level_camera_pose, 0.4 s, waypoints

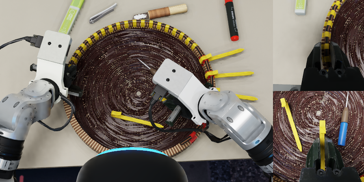R 58 814 293, -55 76 36, 54 -1 84, 7. L -149 818 370, 19 68 71, 97 0 -26, 14. Camera 864, -1 93 36, 100 1 0
R515704323445576536554499584007 L463704342519568571597500474014

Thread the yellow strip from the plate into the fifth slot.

R519704320445576535554500584000 L463704343520567571597499474000
